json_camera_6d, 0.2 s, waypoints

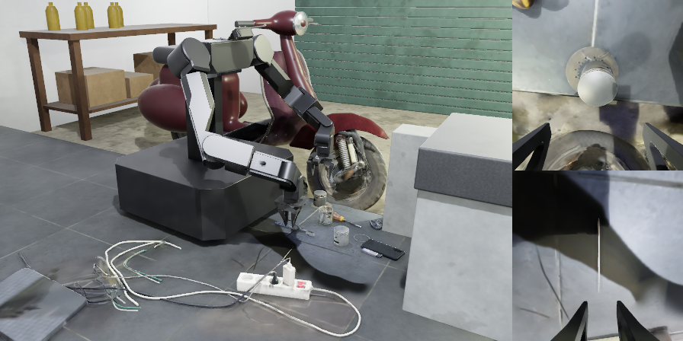R 122 192 1670, -1 94 33, 91 15 -40, 24. L 294 17 2068, -2 94 35, -90 -16 40, 79. Base. Camera 879, 0 -94 -34
{"right": {"position": [0.122, 0.192, 1.670], "rotation": [0.424, -0.293, 0.857, 0.906, 0.149, -0.397], "gripper": 0.024}, "left": {"position": [0.294, 0.017, 2.068], "rotation": [-0.427, 0.306, -0.851, -0.904, -0.163, 0.395], "gripper": 0.079}, "base": [0.000, 0.000, 0.000]}

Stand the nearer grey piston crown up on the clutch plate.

{"right": {"position": [0.118, 0.172, 1.653], "rotation": [0.437, -0.304, 0.847, 0.900, 0.143, -0.413], "gripper": 0.025}, "left": {"position": [0.294, -0.005, 2.059], "rotation": [-0.434, 0.298, -0.850, -0.901, -0.158, 0.405], "gripper": 0.080}, "base": [0.000, 0.000, 0.000]}
